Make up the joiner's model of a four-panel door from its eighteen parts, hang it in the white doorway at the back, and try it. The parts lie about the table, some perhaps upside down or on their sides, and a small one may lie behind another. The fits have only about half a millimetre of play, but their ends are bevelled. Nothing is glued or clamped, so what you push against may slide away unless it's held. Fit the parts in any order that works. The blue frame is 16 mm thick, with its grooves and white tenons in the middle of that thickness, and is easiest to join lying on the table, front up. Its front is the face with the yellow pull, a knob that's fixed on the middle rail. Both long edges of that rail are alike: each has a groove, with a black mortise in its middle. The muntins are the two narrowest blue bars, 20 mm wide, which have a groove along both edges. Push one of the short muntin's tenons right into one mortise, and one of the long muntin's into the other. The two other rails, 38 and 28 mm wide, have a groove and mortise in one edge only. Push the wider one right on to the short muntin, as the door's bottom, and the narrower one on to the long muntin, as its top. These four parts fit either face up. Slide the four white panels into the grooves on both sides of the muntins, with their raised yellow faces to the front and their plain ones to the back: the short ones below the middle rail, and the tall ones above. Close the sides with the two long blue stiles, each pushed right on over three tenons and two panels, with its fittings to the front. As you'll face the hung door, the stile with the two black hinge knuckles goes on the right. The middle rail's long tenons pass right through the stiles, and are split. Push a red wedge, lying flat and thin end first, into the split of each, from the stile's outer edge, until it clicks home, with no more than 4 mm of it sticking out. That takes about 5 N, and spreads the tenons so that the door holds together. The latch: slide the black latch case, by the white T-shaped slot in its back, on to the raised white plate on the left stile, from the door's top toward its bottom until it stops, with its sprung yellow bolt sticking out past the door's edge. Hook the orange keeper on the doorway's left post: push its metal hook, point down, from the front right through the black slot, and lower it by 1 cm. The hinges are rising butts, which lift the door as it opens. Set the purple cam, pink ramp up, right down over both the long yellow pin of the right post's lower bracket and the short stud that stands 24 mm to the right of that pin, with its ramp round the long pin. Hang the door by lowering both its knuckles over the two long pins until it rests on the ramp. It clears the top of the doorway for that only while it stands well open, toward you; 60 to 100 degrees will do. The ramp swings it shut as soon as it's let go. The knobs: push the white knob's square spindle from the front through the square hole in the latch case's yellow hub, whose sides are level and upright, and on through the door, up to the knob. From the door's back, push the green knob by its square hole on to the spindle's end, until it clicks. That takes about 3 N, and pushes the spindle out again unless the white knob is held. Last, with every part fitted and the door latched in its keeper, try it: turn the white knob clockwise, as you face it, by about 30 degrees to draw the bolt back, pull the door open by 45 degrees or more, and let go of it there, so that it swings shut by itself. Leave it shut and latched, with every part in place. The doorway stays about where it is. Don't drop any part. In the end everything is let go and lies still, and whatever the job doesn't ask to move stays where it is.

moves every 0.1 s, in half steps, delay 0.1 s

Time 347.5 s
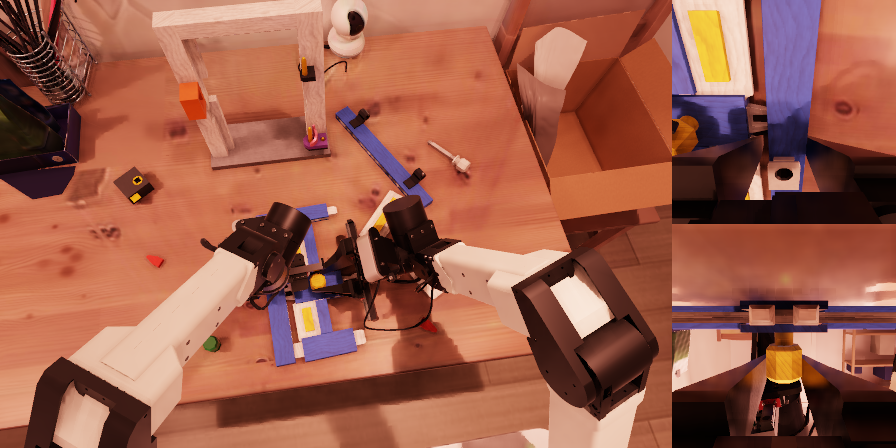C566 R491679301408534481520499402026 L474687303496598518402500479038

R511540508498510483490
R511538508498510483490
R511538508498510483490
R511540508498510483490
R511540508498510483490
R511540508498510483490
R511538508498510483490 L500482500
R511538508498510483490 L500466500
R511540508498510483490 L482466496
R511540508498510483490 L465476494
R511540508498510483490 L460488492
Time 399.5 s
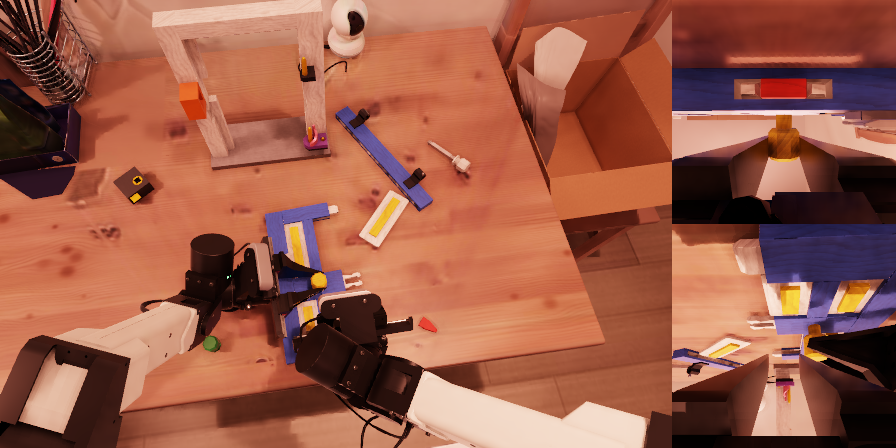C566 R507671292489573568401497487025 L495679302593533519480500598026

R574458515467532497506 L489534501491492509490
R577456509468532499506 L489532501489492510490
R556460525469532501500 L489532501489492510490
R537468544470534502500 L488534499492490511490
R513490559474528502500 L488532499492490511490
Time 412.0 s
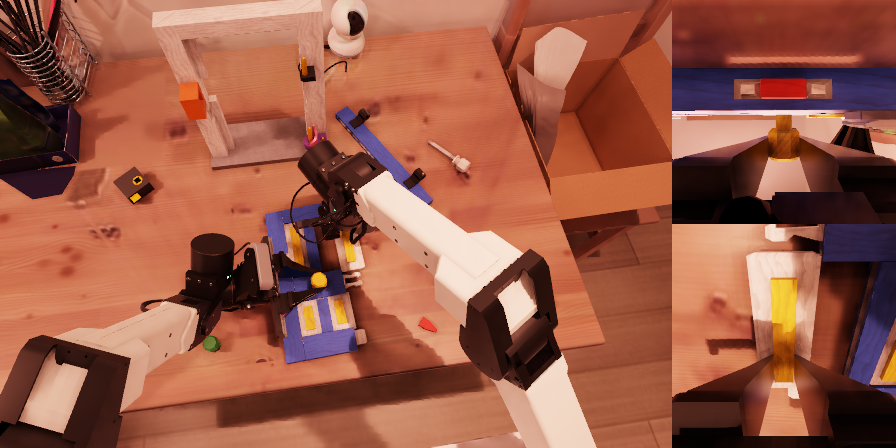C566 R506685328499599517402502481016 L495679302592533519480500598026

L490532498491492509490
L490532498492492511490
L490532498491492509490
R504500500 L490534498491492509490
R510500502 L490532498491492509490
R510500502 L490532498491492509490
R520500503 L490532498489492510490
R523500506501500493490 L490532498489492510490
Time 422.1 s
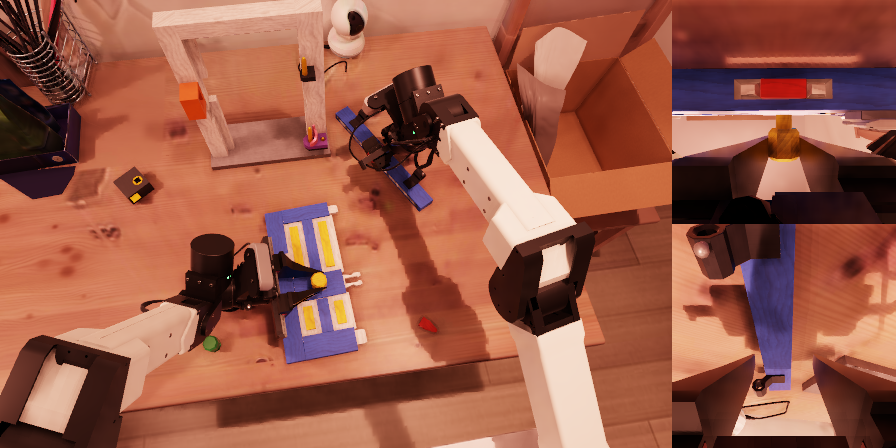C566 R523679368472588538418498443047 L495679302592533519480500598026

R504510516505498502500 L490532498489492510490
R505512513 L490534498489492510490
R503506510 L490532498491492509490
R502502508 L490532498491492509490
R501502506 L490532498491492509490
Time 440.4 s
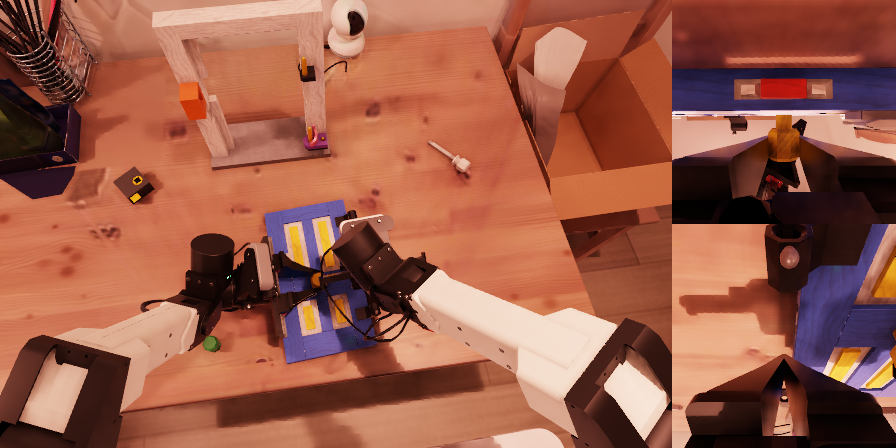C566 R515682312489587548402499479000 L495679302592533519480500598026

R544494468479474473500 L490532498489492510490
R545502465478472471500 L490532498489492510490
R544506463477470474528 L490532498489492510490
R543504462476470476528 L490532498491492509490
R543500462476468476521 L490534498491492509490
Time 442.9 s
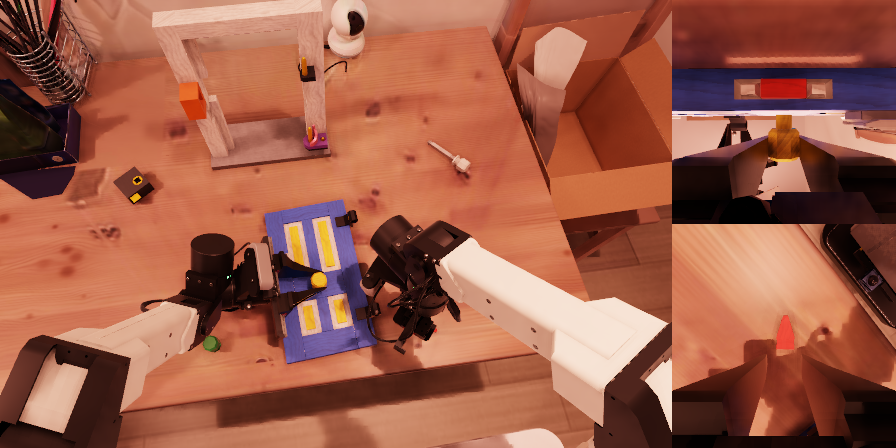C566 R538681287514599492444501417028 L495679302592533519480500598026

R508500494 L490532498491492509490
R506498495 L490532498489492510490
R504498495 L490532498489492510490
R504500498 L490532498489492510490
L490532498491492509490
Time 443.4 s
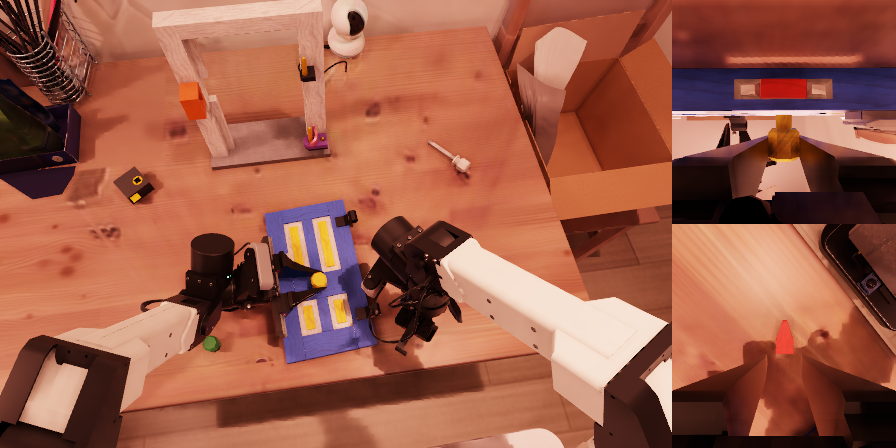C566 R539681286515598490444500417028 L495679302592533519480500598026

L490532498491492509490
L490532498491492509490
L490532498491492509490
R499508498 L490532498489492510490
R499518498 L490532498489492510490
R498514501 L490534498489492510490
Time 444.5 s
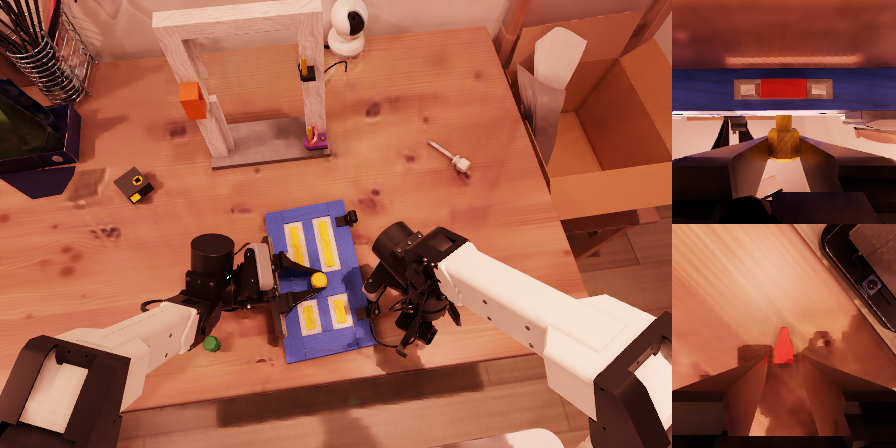C566 R540685285515598490444500417028 L495679302592533519480500598026

R498516501 L490532498489492510490
R498512501 L490532498491492509490
R499510503 L490532498491492509490
R498508501501500502472 L490532498491492509490
R498506501501500502472 L490532498491492509490
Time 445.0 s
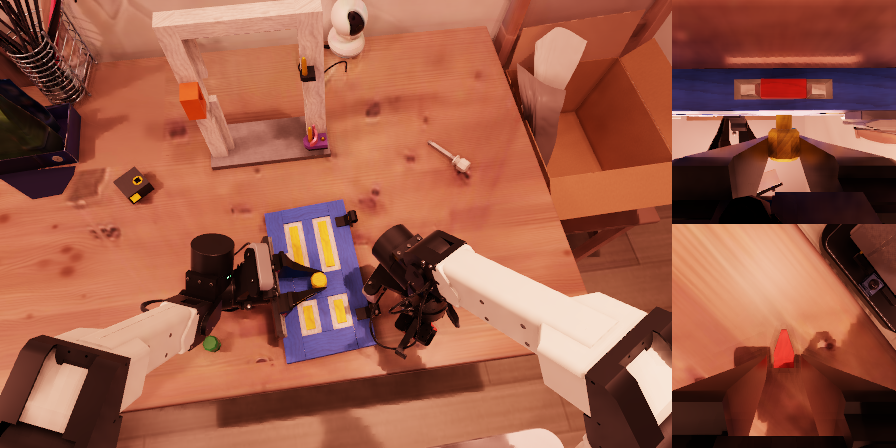C566 R540687285515598490444500417022 L495679302592533519480500598026

R497504504500500500485 L490532498491492509490
R497504504500500500485 L490532498489492510490
R499502503500500500485 L490532498489492510490
R499502503 L490534498489492510490
R499504503 L490532498491492509490
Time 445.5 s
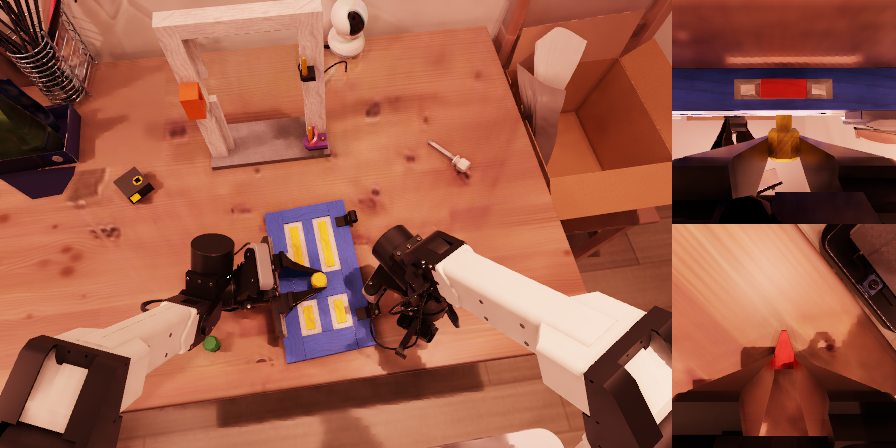C566 R540687285515598490444500417016 L495679302592533519480500598026

R498502501 L490532498491492509490
L490532498491492509490
L490532498489492510490
L490532498489492510490
L490532498489492510490
L490532498491492509490
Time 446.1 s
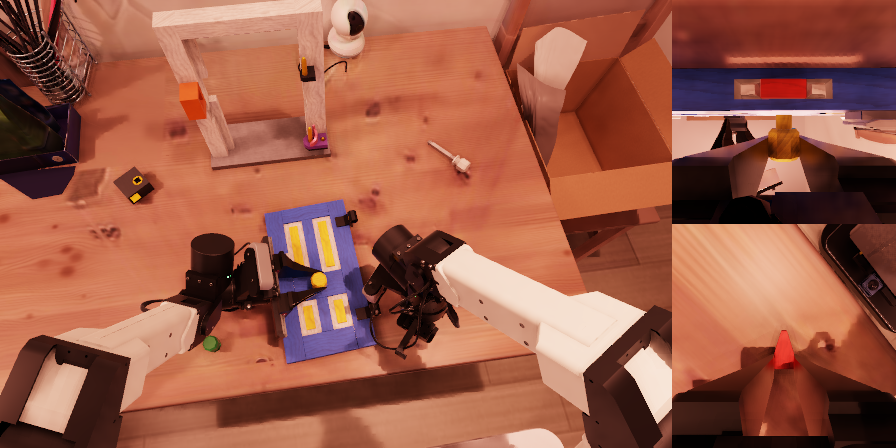C566 R540687285515598490444500417016 L495679302592533519480500598026

R498474501 L489534497491492509490
R500448500 L490532494489492510490
R498430501501510502490 L491532496489492510490
R496428500501520502490 L491534496489492510490
R495450503503534501490 L491534496489492508490
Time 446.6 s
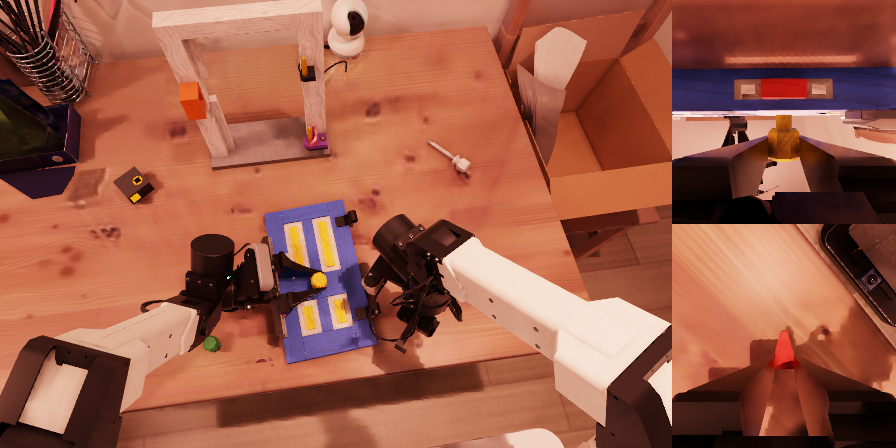C566 R539679287513599491441500419016 L495679302592533519480499598026

R496472505503542501490 L491534496489492508490
R492486506503546501490 L491532496489494508490
R491490509504546500490 L491532496489494508490
R491496509503546501490 L490534494489494510490
R492496511503548501490 L490534494489492510490
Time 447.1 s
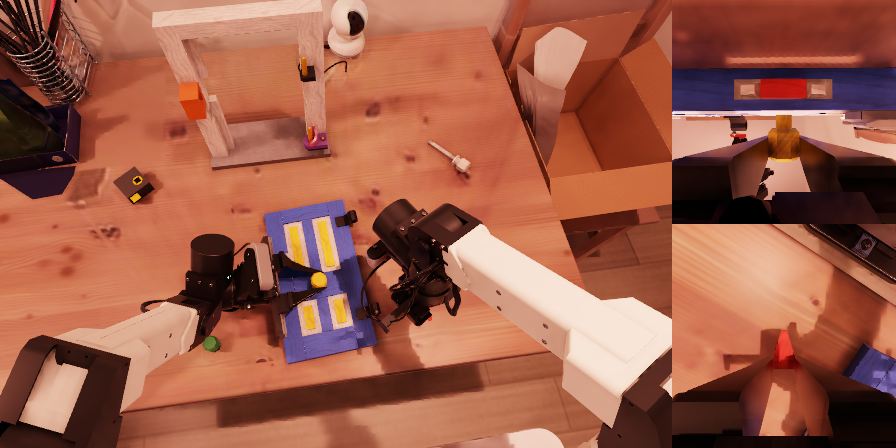C566 R537675289509599491419502441016 L495679302592533519480500598026

R490496512504548503490 L491532496489492510490
R489496513505548502490 L491532496489492510490
R490498515505546502490 L489534497489494508490
R490498515504546503490 L491534496489494508490
R490498515503548501490 L490532494489494510490
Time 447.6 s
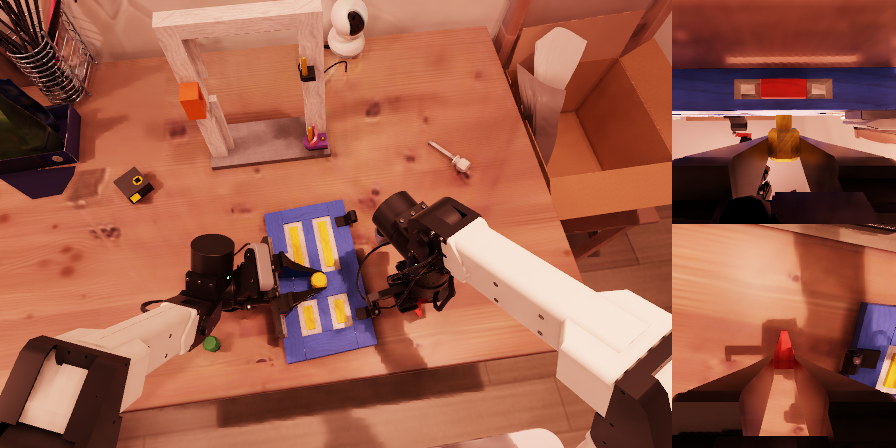C566 R534676291504600491404502473016 L495679302592533519480500598026

R491498514503548501490 L490532494489492510490
R491498514503548501490 L490534494489492510490
R492496515501546502490 L489534497489492508490
R492496515501546502490 L489532497489494508490
R492498515501548502490 L491532496489494508490
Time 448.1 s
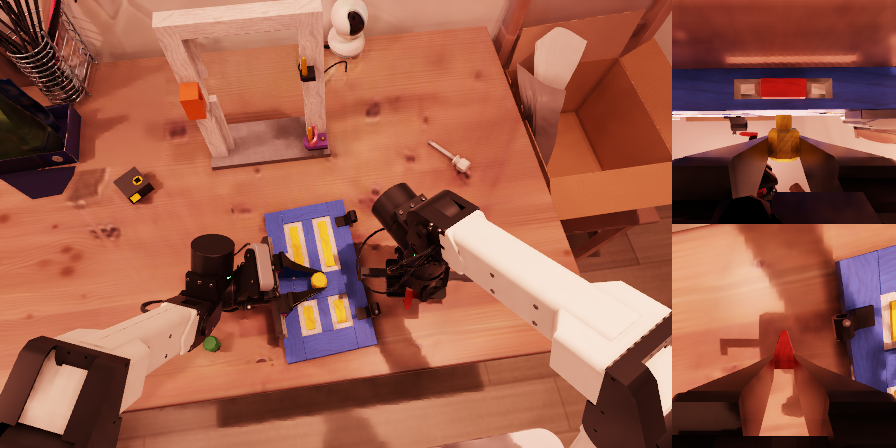C566 R531676294499600491400500508016 L495679302592533519480500598026

R491498514501548502490 L491532496489494510490
R492498515501548502490 L490532494491492509490
R492496515501546502490 L490534494491492509490
R492498515500546500490 L491532496489494508490
R492498515498548501490 L491532496489494508490
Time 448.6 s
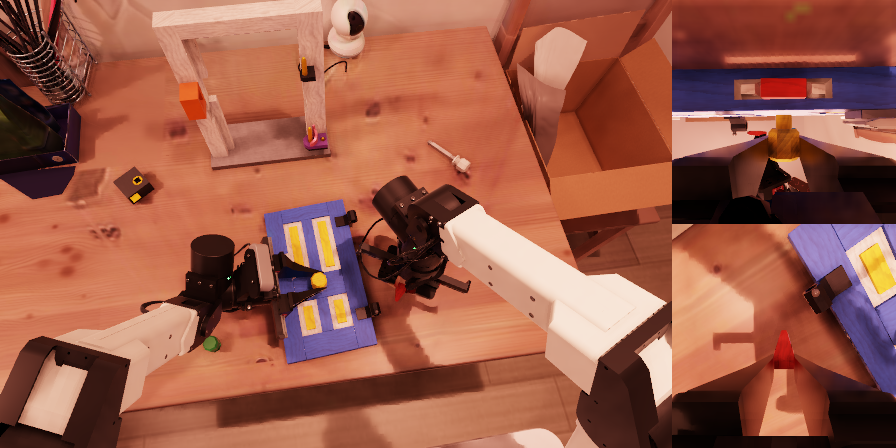C566 R529677297494600493409498542016 L495679302592533520480499598026

R494498514498548501490 L491534496489494508490
R494496514498548501490 L490532494489494508490
R492496515498546501490 L490532494489494508490
R495498516496546502490 L490532494489494510490
R495498516496548502490 L490532494489494510490
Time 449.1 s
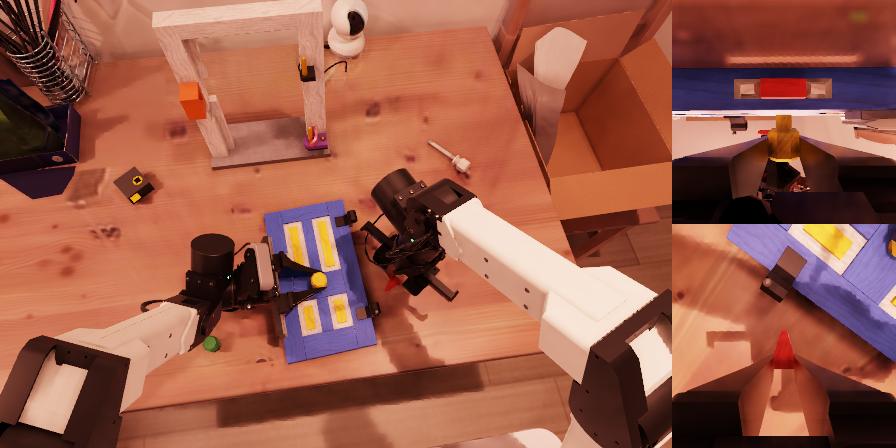C566 R526678300490599494429497571016 L495679302592533519480500598026

R494498514496548502490 L490534494489492508490
R494498514496546502490 L490534494489492508490
R494500514495546503490 L491532496489492508490
R497500515495548503490 L491532496489494508490
R496508514495546503490 L490534494489494508490
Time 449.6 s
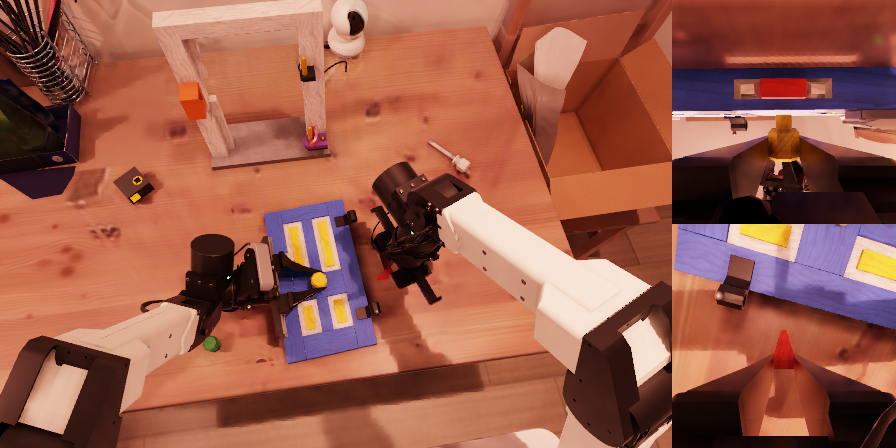C566 R524678304485599495458498591016 L495679302592533519480499598026

R496516514494544501490 L490532494489494508490
R497526508496528500490 L490532494489494508490
R504528503498514496490 L490532494489494508490
R504524500499506498490 L490532494489494508490
R506520499 L490532494489494510490
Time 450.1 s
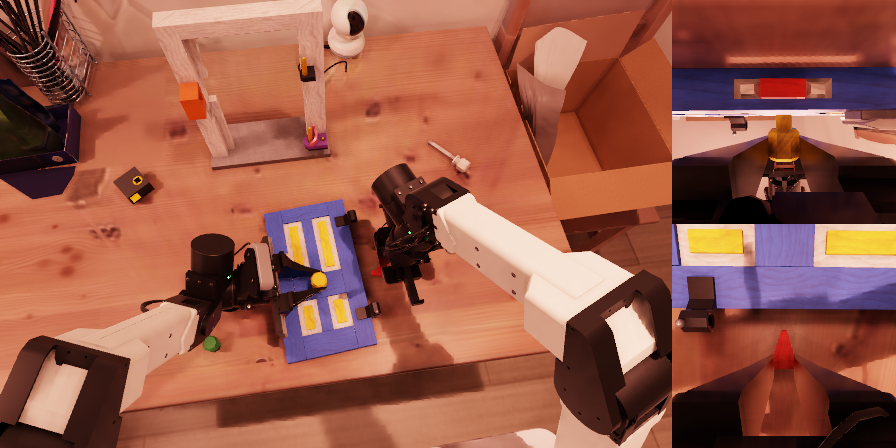C566 R522683306482598496479500598016 L495679302592533519480500598026

R506516499 L490534494489494508490
R501508497 L490534494489494508490
R493502495 L490532494490494507490
R490500494 L490532494490492507490
R490498494 L490532494489492508490
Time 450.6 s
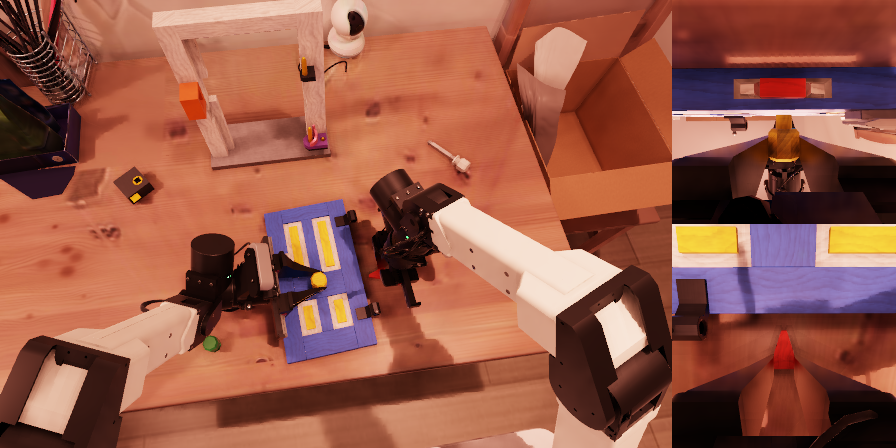C566 R521686306482598496480500598016 L495679302592533519480499598026

R496496497 L491532496489494508490
R501496497 L490532494489494508490
R504498498 L490534494489494508490
R504498498 L490532494489494510490
R504498498 L490532494489494508490
R504496498 L490534494489494508490
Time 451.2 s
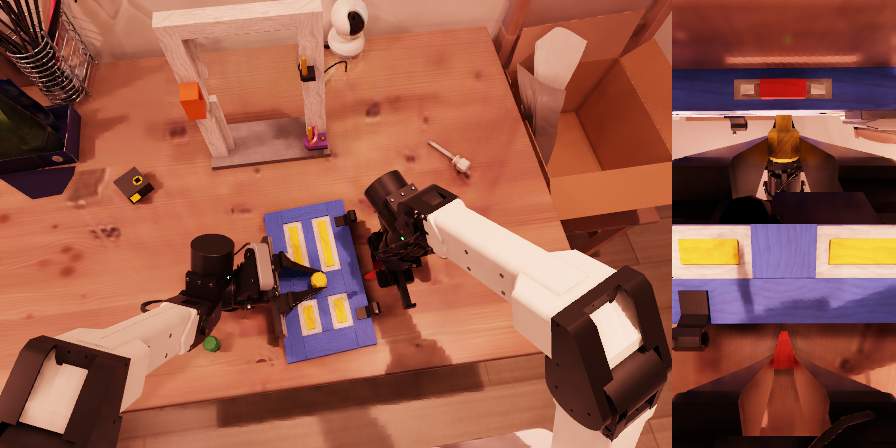C566 R520686306481598496480500598016 L495679302592533519480500598026

R504498498 L490532494489494508490
R504498498 L490532494489494508490
L490534494489494508490
L490532494489494508490
L490532494489494508490
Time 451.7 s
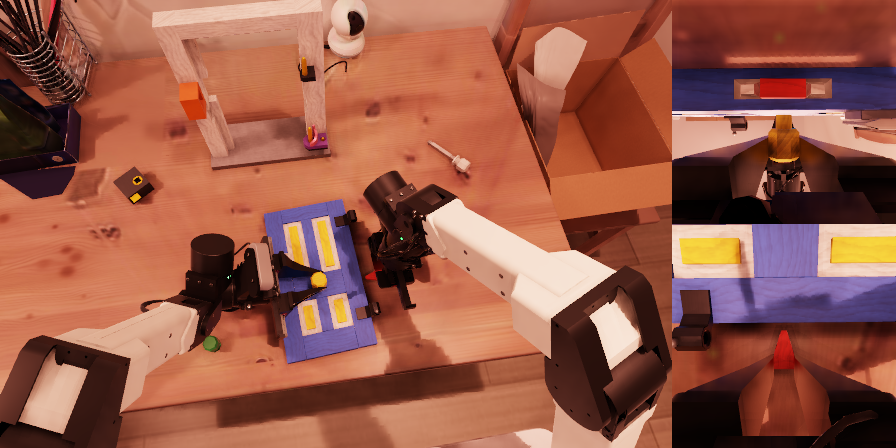C566 R520686305483598496480501598016 L495679302592533519480500598026

L490532494489494510490
R499498503 L490532494489494510490
R497498504501502497490 L490534494489494508490
R497500504 L490534494489494508490
L490532494489492508490
R499506498 L490532494490494507490
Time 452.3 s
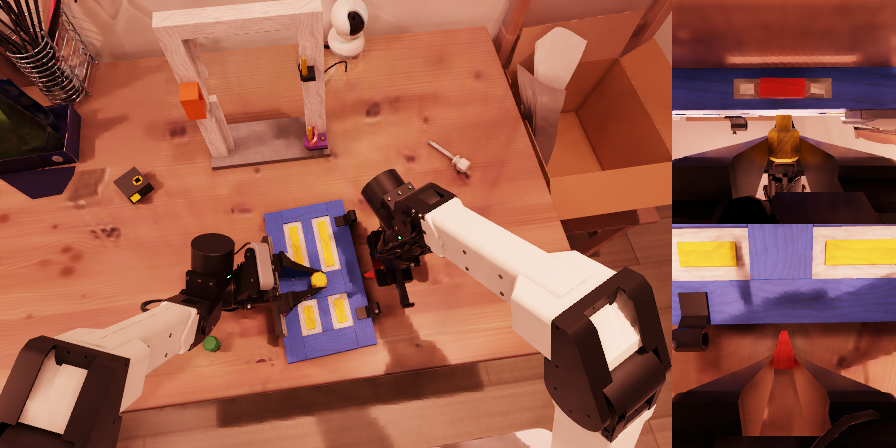C566 R519685306483599497481500598016 L495679302592533519480500598026

R495504498 L490532494489494508490
R492504497 L490532494489494508490
R492502497 L490532494489494508490
R492502497 L490532494489494508490
R492504497 L490532494489494508490
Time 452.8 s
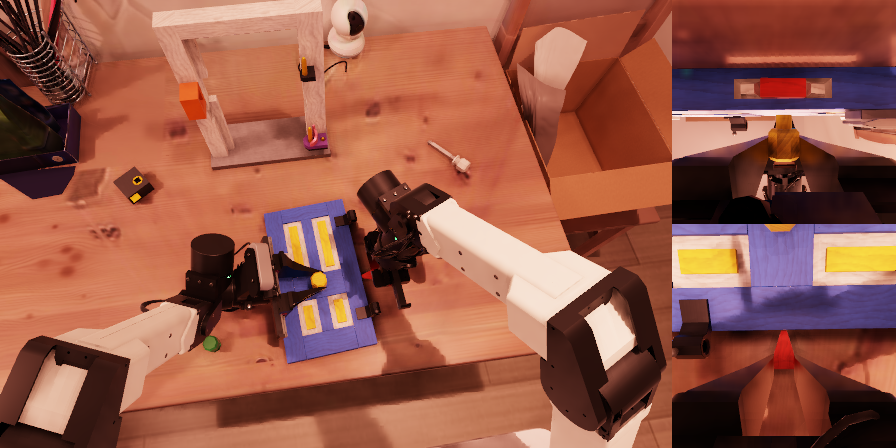C566 R518685305484599497481500598016 L495679302592533519480500598026

R490504498 L490532494489494508490
R487502498 L490534494489494508490
R484500495498498505490 L490532494489494508490
R480500492497498506490 L490532494489494508490
R481498494497498508490 L490532494489494508490
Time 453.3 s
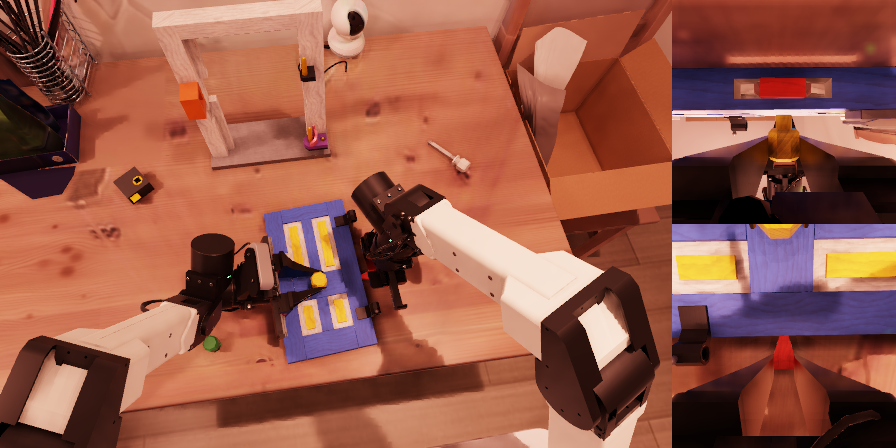C566 R517686305485599497481500598016 L495679302592533519480500598026

R477498492497498508490 L490532494489494508490
R475496491497498511490 L490532494489494508490
R473496492497498511490 L490532494489494508490
R469496489495496512490 L490532494490494507490
R467496488495496512490 L490532494489494508490
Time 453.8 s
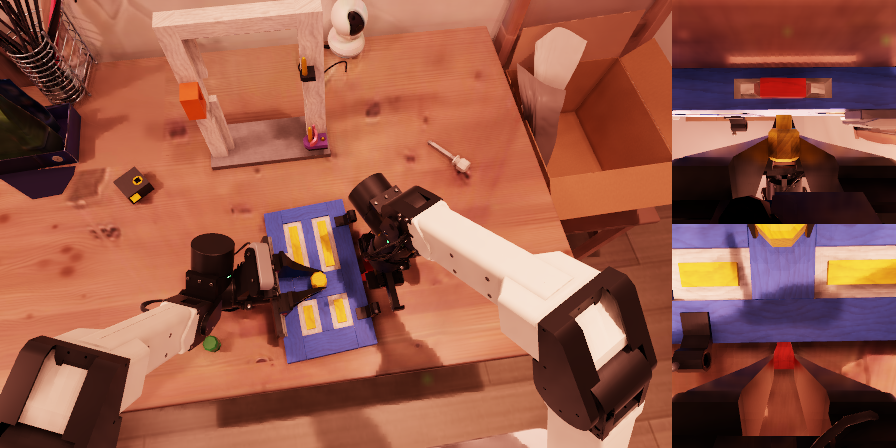C566 R516686305485599497481500598016 L495679302592533519480500598026

R465496489495496512490 L490532494489494508490
R463496486496496514490 L490534494489494508490
R460494485496496514490 L490532494490494507490
R459494486495496516490 L490532494490494507490
R460494485495496516490 L490532494489494508490
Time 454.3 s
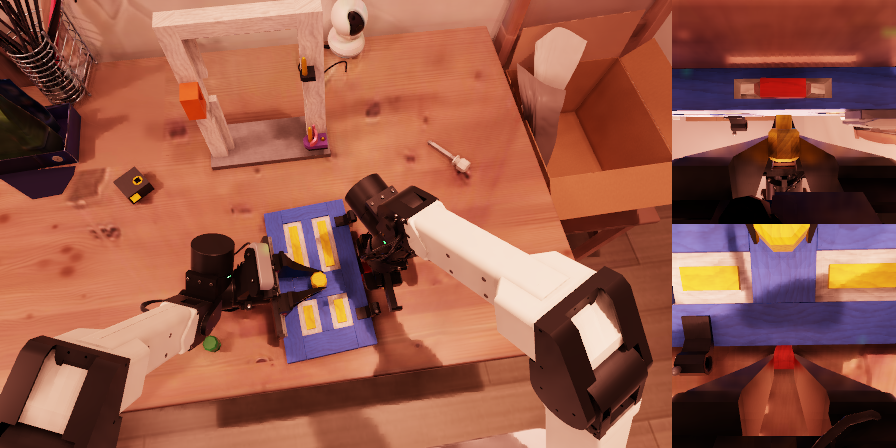C566 R515686304486599497481501598016 L495679302592533519480500598026

R461494487495496516490 L490532494489494508490
R461494487495496516490 L490534494489494508490
R461494487495496516490 L490532494489494508490
R461494487495494516490 L490532494489494508490
R464494487495494516490 L490532494489494508490
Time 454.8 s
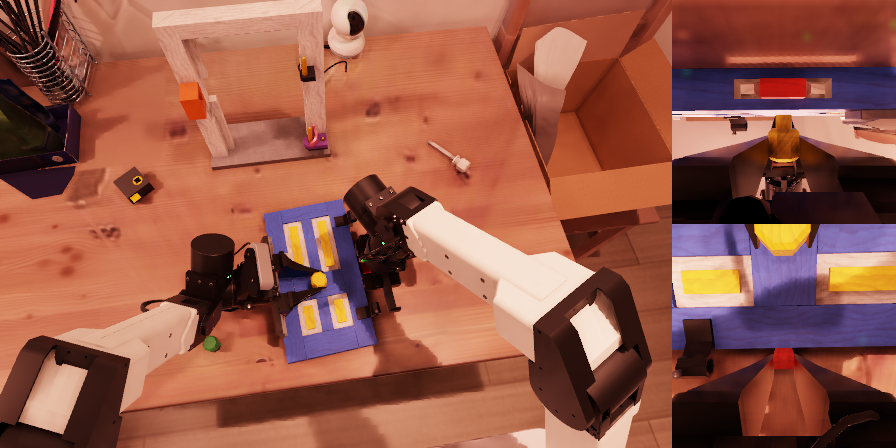C566 R515686304486599497481501598016 L495679302592533519480500598026

R468494487494496514490 L490532494489494508490
R475494491495496512490 L490532494489494508490
R477494490495498512490 L490532494489494508490
R477494490495498512490 L490532494490494507490
R490496498497498508490 L490534494491494509490
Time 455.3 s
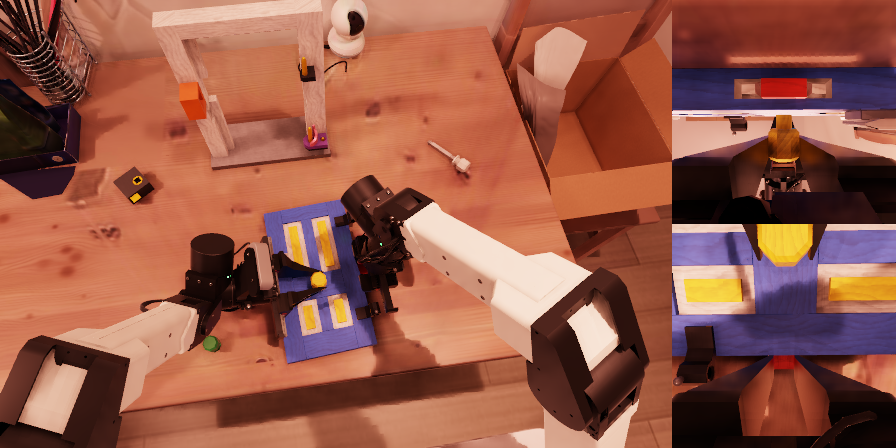C566 R513686304485599496481501598016 L495679302592533519480500598026

R504498503499500503490 L491532496489494510490
R510500506500502500490 L491532496489494508490
R510500506500502500514 L490534494489492508490
R510500506500502500506 L490532494490492507490
R509500504 L491532496489494508490
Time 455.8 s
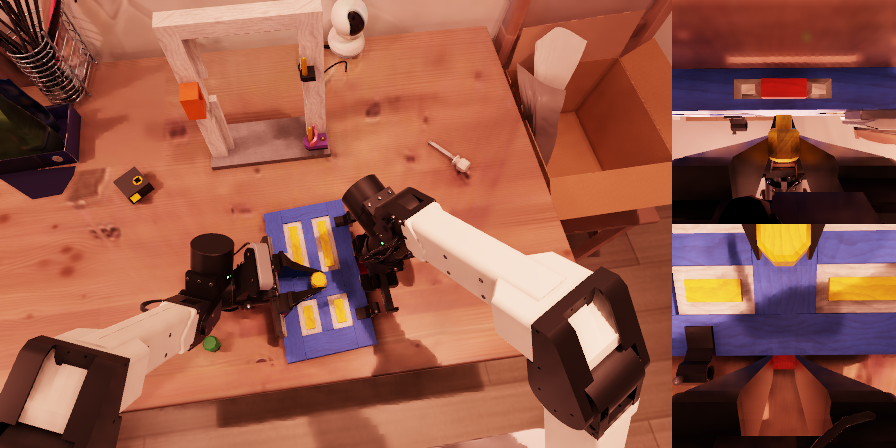C566 R513686304483599496481501598020 L495679302592533519480500598026

R510500502 L491532496489494508490
R510500502 L492532493489494510490
R510500502 L492532493491494509490
R517502502 L492534493489494510490
R522504504 L490532494489494508490
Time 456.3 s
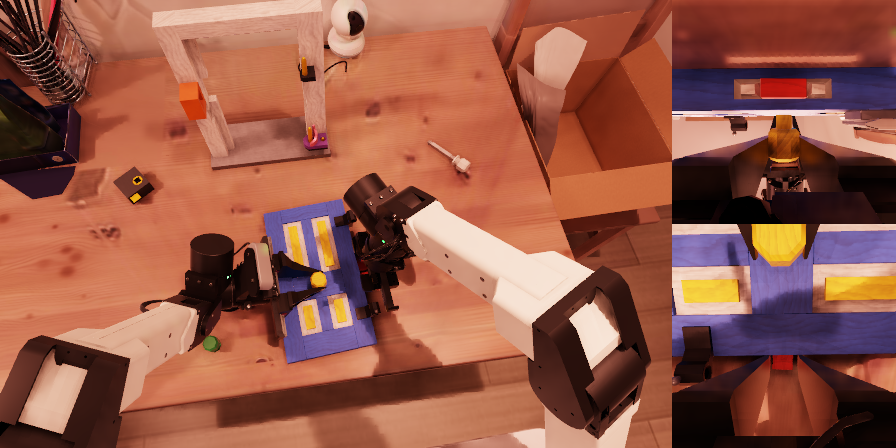C566 R513686304482598496481501598022 L495679302592533519480500598026

R528506506 L492534493489494508490
R531508508503500492500 L492532493489494508490
R533508507504500491500 L490532494489494508490
R533508507504500491500 L492532493489494508490
R530506509504502491500 L492532493489494508490
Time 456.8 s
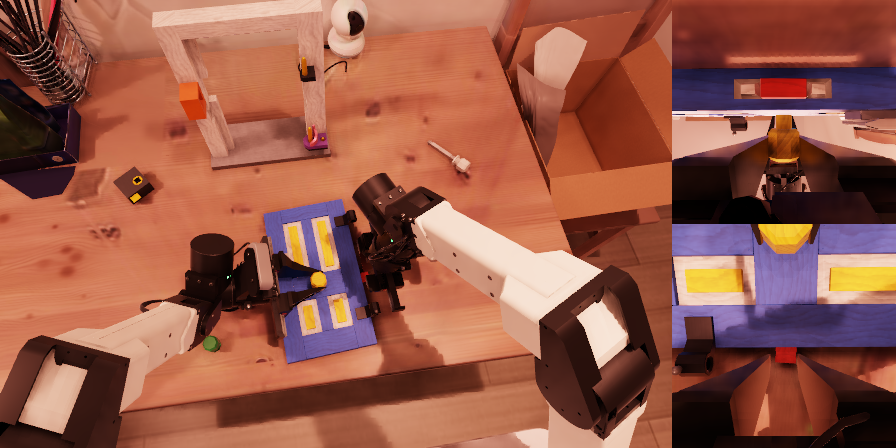C566 R515686304480598495480501598022 L495679302592533519480500598026

R525506509503502492478 L492532493489494508490
R522506507503502492478 L490532494489494510490
R521506505503502492485 L490532494489494510490
R521506505503502492485 L492534493489494508490
R521506505502502490485 L492534493490494507490
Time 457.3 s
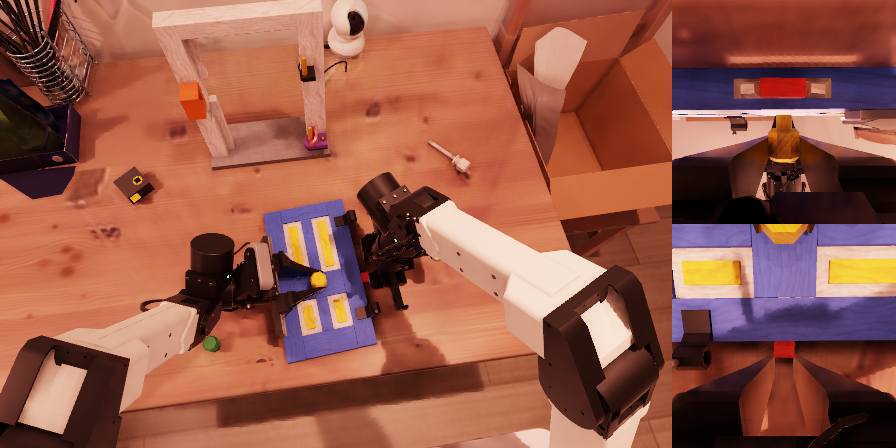C566 R516687305479598495480501598016 L495679302592534519480500598026

R518506504502502490490 L490532494490494507490
R515504503503500492490 L490532494489494508490
R514504501503500492490 L490532494489494508490
R513504502501500493490 L492532493489494508490
R510504502 L492532493489494508490
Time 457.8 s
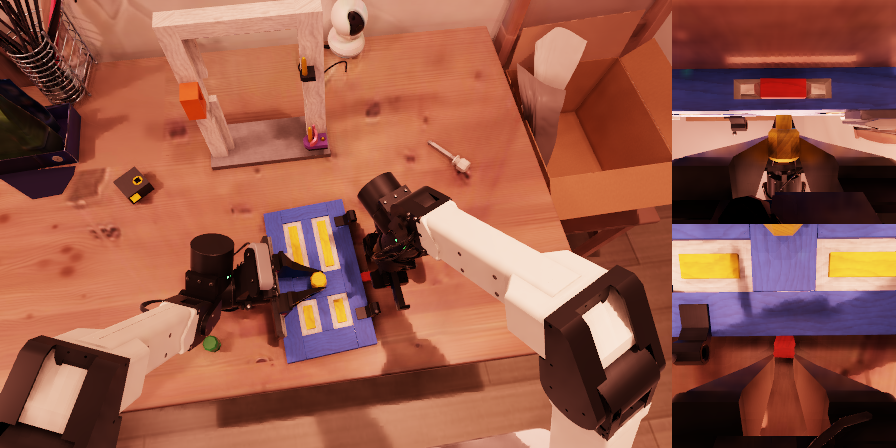C566 R517687305482598496480500598016 L495679302592533519480500598026

R506504499 L492532493489494508490
R502504499 L492532493489494508490
R502504499 L492532493489494508490
L490532494489494508490
L490532494489494508490
L492532493489494508490
L492532493489494508490
R500502500500500500514 L492532493489494508490
R500502500500500500507 L492534493489494508490
L492532493489494508490
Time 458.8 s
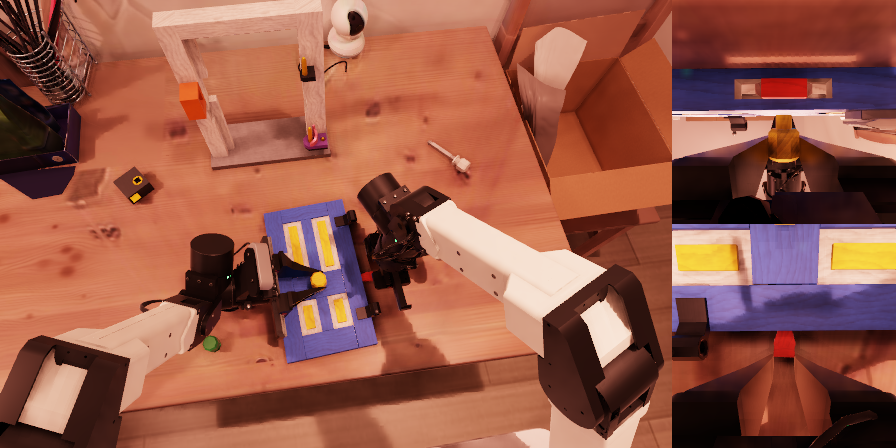C566 R519688305485599496480501598020 L495679302592533519480500598026

R487490500502500508500 L490532494489494508490
R487490500502500508500 L490532494489494508490
R487490500501500506500 L492532493489494508490
R496494502 L492532493489494508490
R506496503 L490532494489494508490
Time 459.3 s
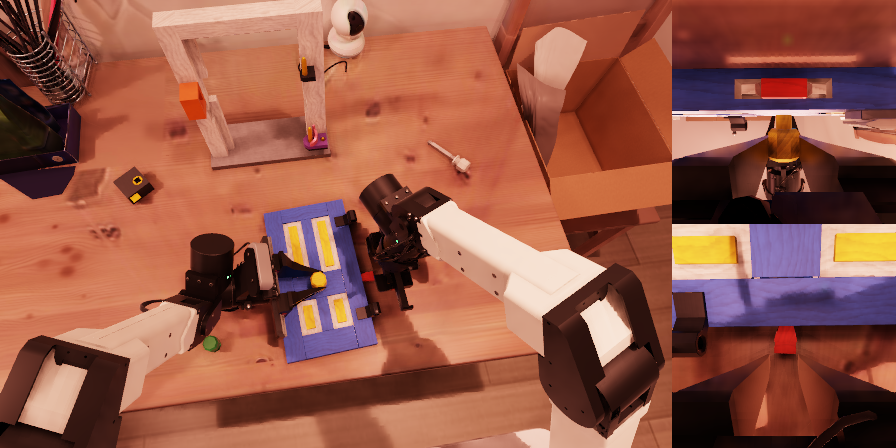C566 R520688305485599496481501598023 L495679302592533519480500598026

R511496503 L492532493489494508490
R508498503 L492532493489494508490
L490532494489494508490
R500500500501500502478 L492534493489494508490
R500500500501500502478 L492532493489494508490
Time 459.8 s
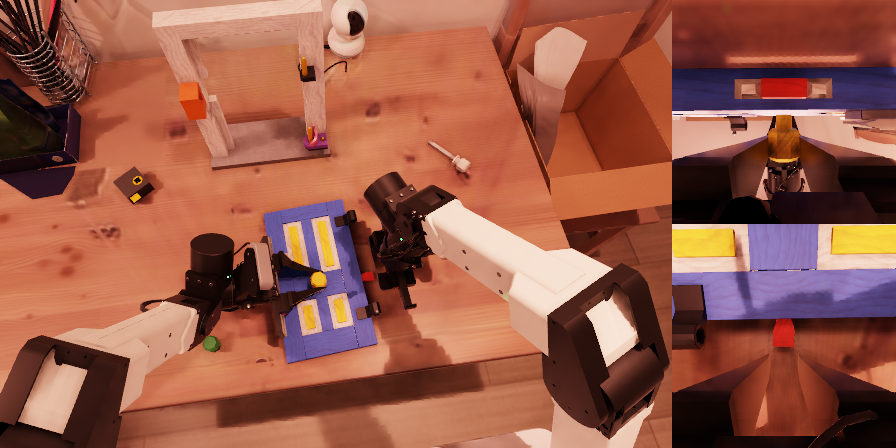C566 R521688306484599496481501598017 L495679302592533519480500598026

R500498500501500502490 L490532494489494508490
L492532493489494508490
L492532493489494508490
L492532493489494508490
L490532494489494508490
L492532493489494508490
L492532493489494508490
L490532494489494508490
L490532494489494508490
L492532493489494508490
L492532493489494508490
L492532493489494508490
R495500498 L492532493489494508490
R487500498 L492532493489494508490
R482500496 L490532494489494508490
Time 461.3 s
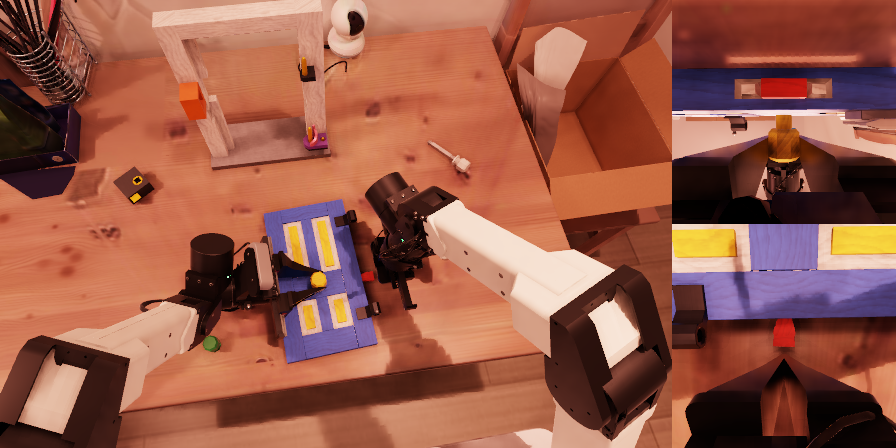C566 R520687305483599497481500598000 L495679302592533519480500598026

R480500497 L490532494489494508490
R486502499 L492532493489494508490
R484504495 L492532493490494507490
R478502493497500504500 L490532494489494508490
R476502492496498505500 L490532494489494508490
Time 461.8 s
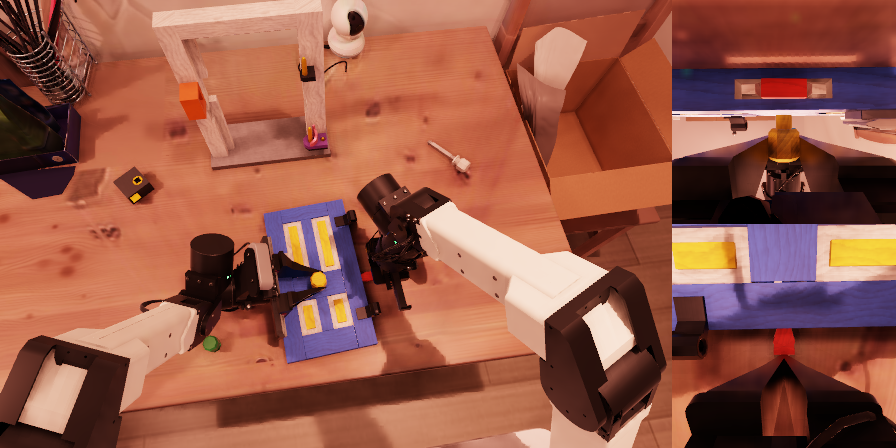C566 R519687305485599498481499598000 L495679302592533519480500598026

R472500490495498507500 L492532493489494508490
R467500488494498510500 L492532493489494508490
R460498485495496512500 L492532493489494508490
R460498485496496514500 L492532493489494508490
R455498483494496514500 L490532494489494508490
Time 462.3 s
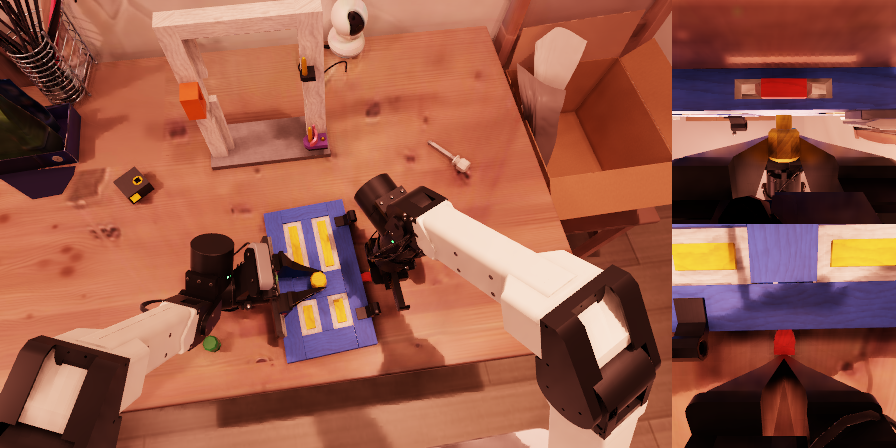C566 R519687305487599497481500598000 L495679302592533519480500598026

R450496483493496517500 L492532493489494508490
R450496481493496517500 L492532493489494508490
R445496481493494517500 L492532493489494508490
R440496480494494519500 L492532493489494508490
R436496477493494522500 L492532493489494508490
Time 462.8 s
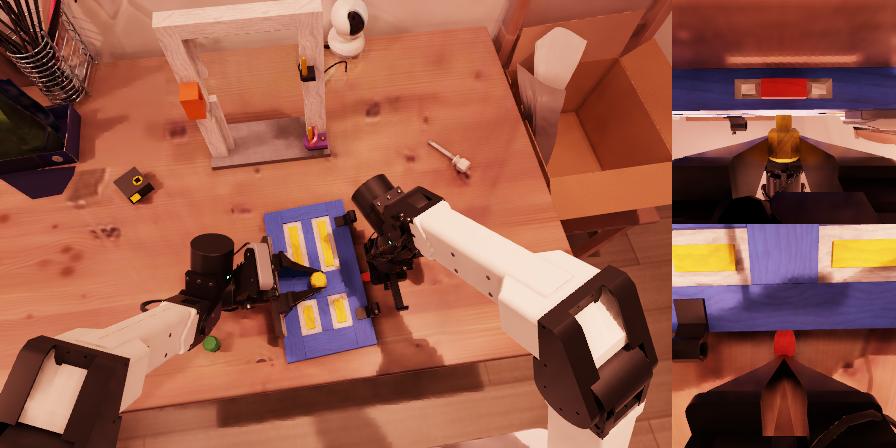C566 R519687305489599497482501598000 L495679302592533519480500598026

R431496476492494523500 L492532493489494508490
R426494476491494525500 L492532493489494508490
R422494473492492527500 L493532495489494508490
R422494473490492528500 L493534495489494508490
R424494472491492530500 L493532495491494509490
